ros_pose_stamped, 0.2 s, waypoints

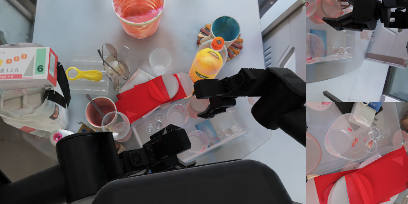R 326 -152 76, -2 50 -87, 100 4 0, 61. L 196 -72 184, 13 -73 -67, -97 -23 6, 84. Camera 159 20 898, 23 -3 -97, -14 -99 0
right_pose: {position: {x: 0.3261, y: -0.1521, z: 0.0764}, orientation: {x: -0.671, y: -0.695, z: -0.179, w: 0.185}}
right_gripper: {position: 0.0607}
left_pose: {position: {x: 0.1959, y: -0.0724, z: 0.1843}, orientation: {x: 0.724, y: -0.556, z: 0.303, w: 0.274}}
left_gripper: {position: 0.0844}

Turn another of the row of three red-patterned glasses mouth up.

right_pose: {position: {x: 0.3261, y: -0.1522, z: 0.0790}, orientation: {x: -0.671, y: -0.695, z: -0.178, w: 0.186}}
right_gripper: {position: 0.0476}
left_pose: {position: {x: 0.1938, y: -0.0677, z: 0.1943}, orientation: {x: 0.727, y: -0.545, z: 0.308, w: 0.283}}
left_gripper: {position: 0.0856}
